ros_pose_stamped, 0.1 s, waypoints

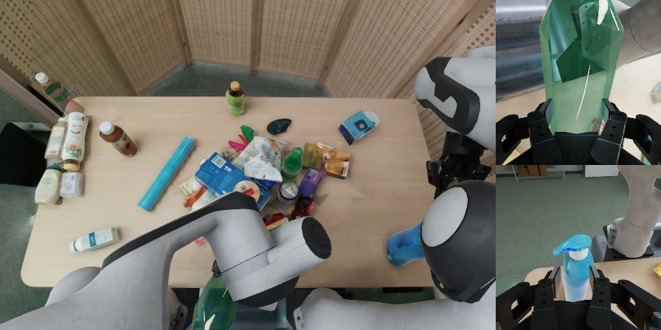R 293 -500 277, -82 4 -57, 5 100 0, 36. L 102 26 185, -22 47 -86, 28 87 41, 57. Camera 125 -17 907, 36 1 -93, 2 -100 0
right_pose: {position: {x: 0.2934, y: -0.5003, z: 0.2765}, orientation: {x: -0.023, y: -0.887, z: -0.011, w: 0.462}}
right_gripper: {position: 0.0363}
left_pose: {position: {x: 0.1019, y: 0.0257, z: 0.1849}, orientation: {x: -0.113, y: -0.957, z: -0.229, w: 0.140}}
left_gripper: {position: 0.0575}

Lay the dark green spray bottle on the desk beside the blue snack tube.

right_pose: {position: {x: 0.2935, y: -0.5006, z: 0.2765}, orientation: {x: -0.026, y: -0.887, z: -0.012, w: 0.461}}
right_gripper: {position: 0.0359}
left_pose: {position: {x: 0.1109, y: 0.0234, z: 0.2175}, orientation: {x: -0.114, y: -0.957, z: -0.229, w: 0.140}}
left_gripper: {position: 0.0173}
